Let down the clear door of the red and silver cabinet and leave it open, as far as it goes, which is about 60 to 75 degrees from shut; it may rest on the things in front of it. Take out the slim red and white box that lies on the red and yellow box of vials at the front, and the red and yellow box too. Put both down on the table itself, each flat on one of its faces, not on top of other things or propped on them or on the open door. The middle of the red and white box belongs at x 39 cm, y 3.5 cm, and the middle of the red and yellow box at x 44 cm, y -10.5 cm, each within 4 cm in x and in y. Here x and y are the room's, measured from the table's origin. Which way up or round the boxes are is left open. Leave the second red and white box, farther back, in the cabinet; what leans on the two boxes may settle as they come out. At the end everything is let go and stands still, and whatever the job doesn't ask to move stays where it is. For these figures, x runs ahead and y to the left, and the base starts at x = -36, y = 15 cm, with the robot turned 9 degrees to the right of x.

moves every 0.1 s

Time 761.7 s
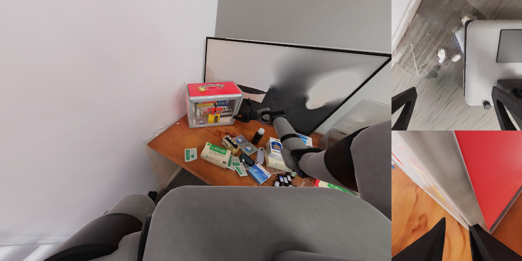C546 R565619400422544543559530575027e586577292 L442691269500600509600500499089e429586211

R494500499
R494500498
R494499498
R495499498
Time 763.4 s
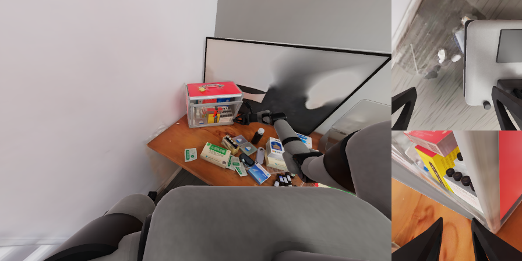C546 R564622396420546538555531578034e588579289 L442691269500600509600500499089e429586211

R510503492497489497508
R507500495499491495505
R503502495500492494500
R500502495500495496500
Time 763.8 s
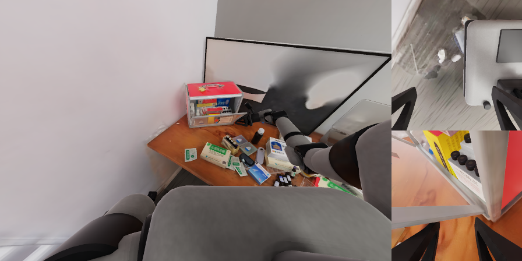C546 R568625393419553527547529584041e588573294 L442691269500600509600500499089e429586211

R502502496500497497500
R501504496500496496500
R500503496501495495500
R501502496501495495500
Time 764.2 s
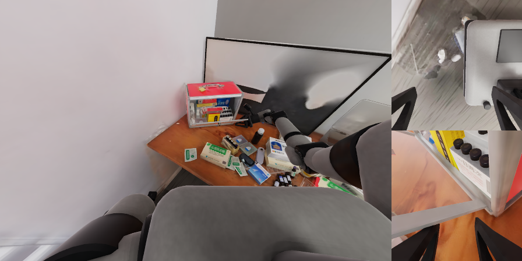C546 R568627391421557523545526586042e589572294 L442691269500600509600500499089e429586211

R501503495500495495500
R500501496500496496500
R500497498501497498500e505492501
R500497499e504493501
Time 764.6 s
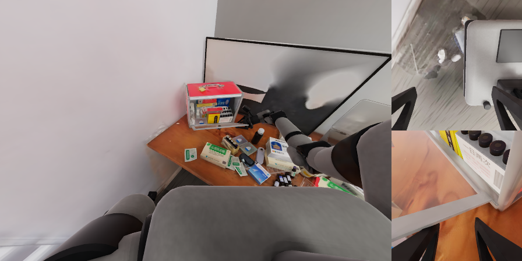C546 R569630389424562519542525588042e589571294 L442691269500600509600500499089e429586211

R500493502
R499494502
R499494502
R499494502
R499494502
R499494502
R499494502
R498495502
R499495502
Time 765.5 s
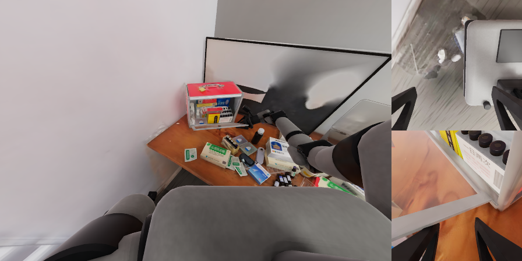C546 R569630389424562519542524588042e590571294 L442691269500600509600500499089e429586211

R499495501
R498496501
R499497500
R499497500
R500502500501497498500
R501506499503494495500
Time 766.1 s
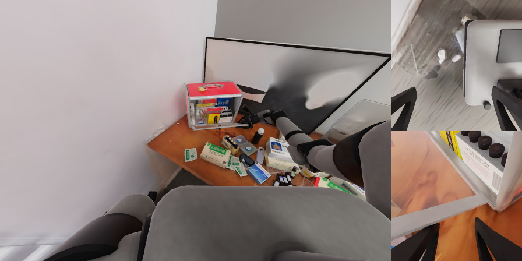C546 R569630390425563519540521589042e589570294 L442691269500600509600500499089e429586211

R501508499503493493500
R501508498503494494500
R502506500502496496500
R504504502501497498500e489488513
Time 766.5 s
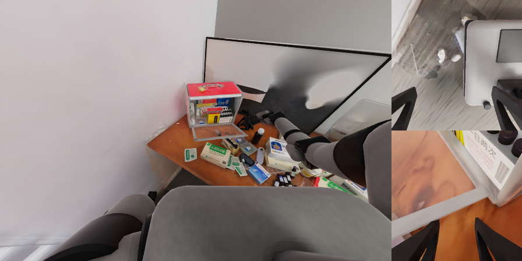C546 R571633389429568516535515592042e587568297 L442691269500600509600500499089e429586211

R504501503e484484517
R504499504
R503497503
R499499501
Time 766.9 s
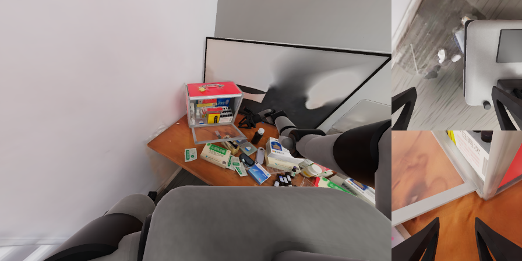C546 R575632392429568518536513592042e582565301 L442691269500600509600500499089e429586211

R499493502
R501485504
R501479505
R502474507
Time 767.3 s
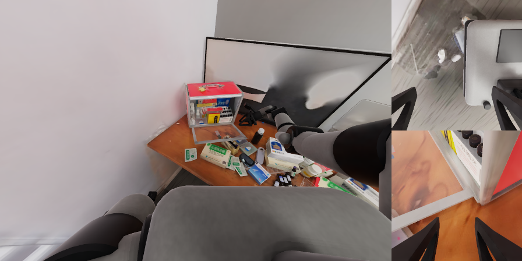C546 R575626393428568516534514593042e580564303 L442691269500600509600500499089e429586211

R502485503
R502496499
R502501497
R502504496
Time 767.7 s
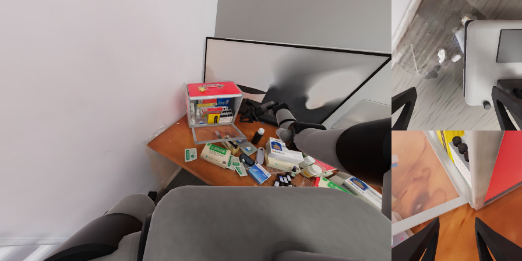C546 R575622395428568517534513593042e580561304 L442691269500600509600500499089e429586211

R502503496
R502503497
R501504497
R501503497
R502504496
R501504496
R501504496
R501504496
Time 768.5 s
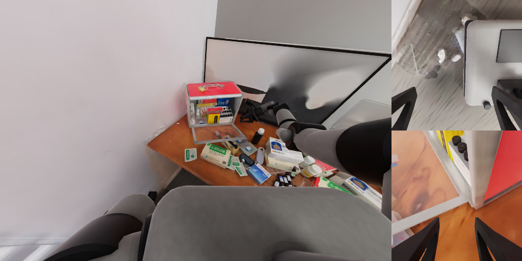C546 R575622395428568516534513593042e580561304 L442691269500600509600500499089e429586211

R501504496
R500502498
hold
hold
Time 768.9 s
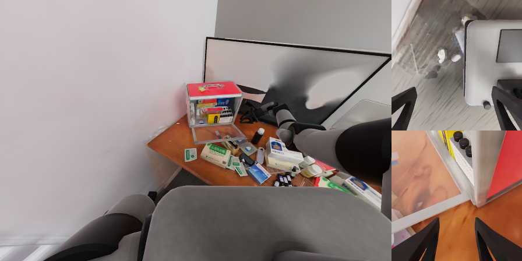C546 R575623394428568516534514593042e580563303 L442691269500600509600500499089e429586210

hold
R505482497504500497500
R511465495508500495500
R505460484513499493500e529553452
R501466477514500491500e530540452
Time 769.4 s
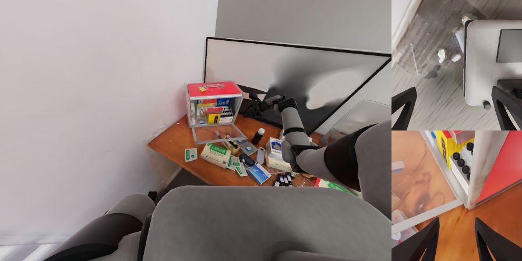C546 R577608393433570525535499594042e586577292 L442691269500600509600500499089e429586211

R488476472515499489506e526535450
R482480472517500488506
R473484472520500488508
R468487474521500488506e510521456
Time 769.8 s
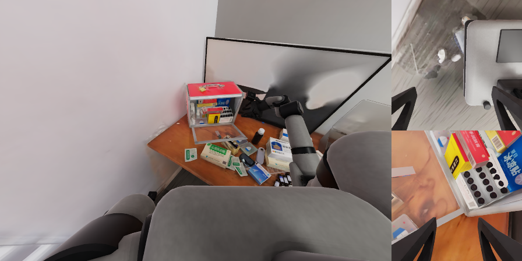C546 R567598383444570544531468590050e591590274 L442691269500600509600500499089e429586211

R465493481521501487506e508515464
R463496487521501486500
R458500497521500487500
R456504504521500488500
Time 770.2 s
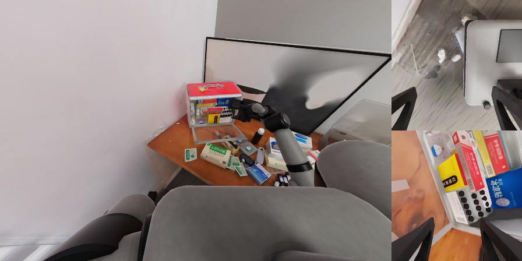C546 R551596380458563565523438575054e591595264 L442691269500600509600500499089e429586211

R454506510522500487500
R452505513523499487500
R454505516522499488500
R458504518521500489500
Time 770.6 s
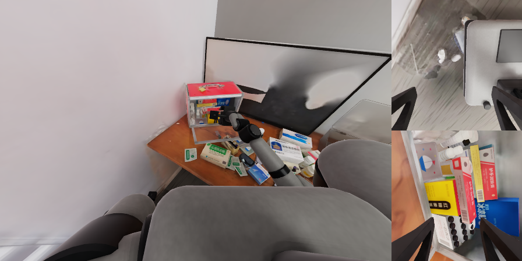C546 R532602384469548582508415553054e586597266 L442691269500600509600500499089e429586211

R462503517518500491500
R466504516516499492500e482498517
R474505516512499494500e484497517
R480504517510500495500
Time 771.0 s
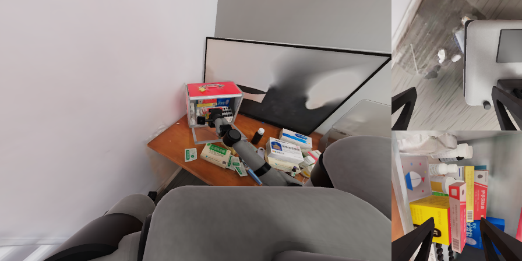C546 R520605391473535590498407536054e579598271 L442691269500600509600500499089e429586210

R487500510506500498500
R493498503
R498496500
R498496500
R498497500
R498496500
R498497500
R498497500
R498496500
R498496500
R498497500
R498497500
R498497500
R498496500
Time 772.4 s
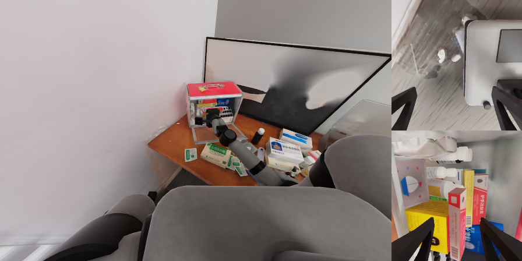C546 R518607392474533591497406533054e576598273 L442691269500600509600500499089e429586211

R498497500
R499497500
R499497500
R498497500
R498498500
R499497500
R499497500
R498498500
R498497500
R499497500
R499497500
R496501510
R495504520501501500500
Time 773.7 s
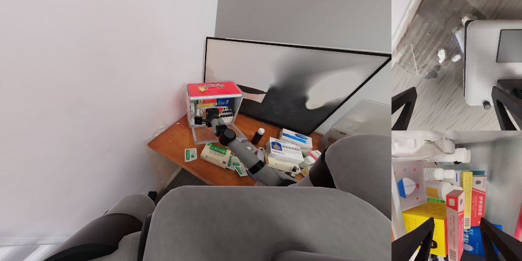C546 R517607394474532591497406533054e575597275 L442691269500600509600500499089e429586211

R494505525
R493502524501501500500
R493501522501501500496
R493501519
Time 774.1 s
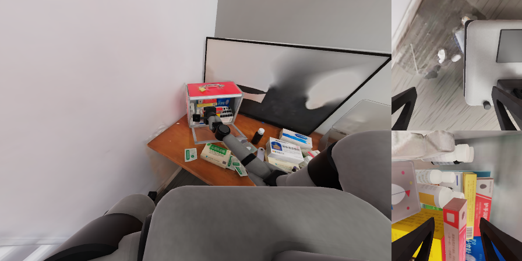C546 R515610402476533591497406533053e569596281 L442691269500600509600500499089e429586211

R494500516502500501489
R495500514501500501492
R496500510
R497498507
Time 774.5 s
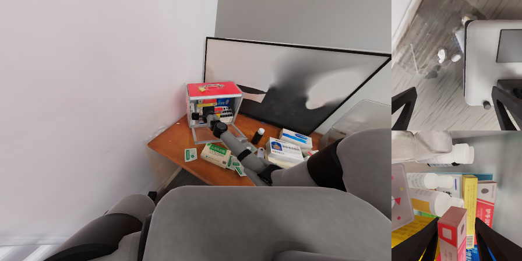C546 R514611408476532592497406533042e565594285 L442691269500600509600500499089e429586211

R498498504501500500460
R499499502501500500460
R499499501501499500473
R500499500501499500486
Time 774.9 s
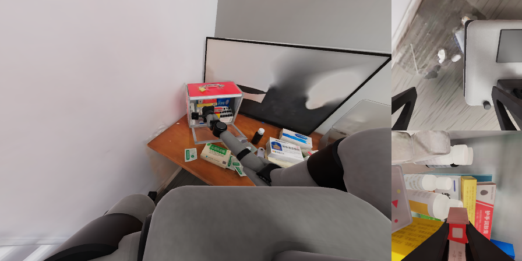C546 R514611409476532592498405532015e564593286 L442691269500600509600500499089e429586211

R500499500500500500486
R500498500500500500486
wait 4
R504493492
R507485483
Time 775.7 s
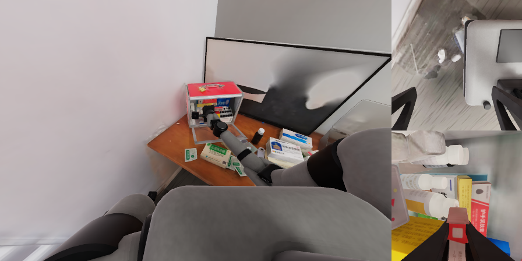C546 R514607408476530592498405531015e566594284 L442691269500600509600500499089e429586211

R512483471
R514489463
R518495457
R520494456497500499490
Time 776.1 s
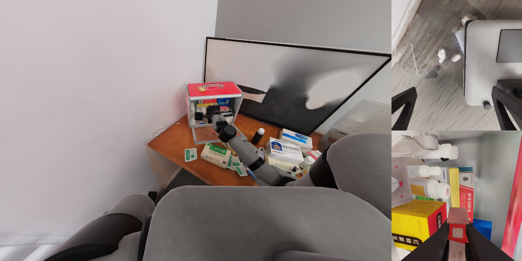C546 R518600395475530592499405530015e575597276 L442691269500600509600500499089e429586211

R522494463494500498490
R522497469491500498490
R524501479487500498490
R525503487484500498490
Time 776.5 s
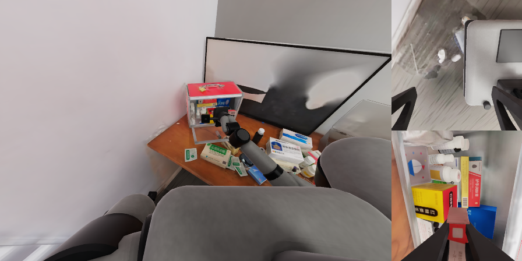C546 R528599382476544587497410544015e587595267 L442691269500600509600500499089e429586211

R526505493481500497490e525480506
R525501496481499498490e524476511
R527497500482499497490
R526499499481499497490
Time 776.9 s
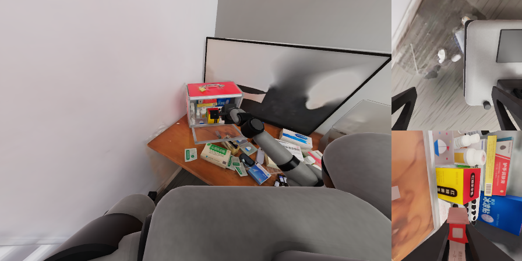C546 R538600381477564573494424564015e595588270 L442691269500600509600500499089e429586211

R523502497480498498490
R525502498481499497490
R527503498481499497490
R525502497480499497490
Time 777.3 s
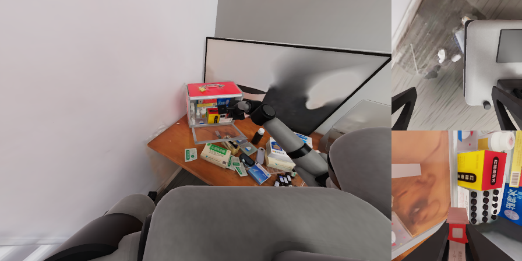C546 R548601379478584549491448585015e599580276 L442691269500600509600500499089e429586211

R529505500480499497490
R530508502481499498490
R535514504481499498490e508467517
R536518505480499497490e505463520
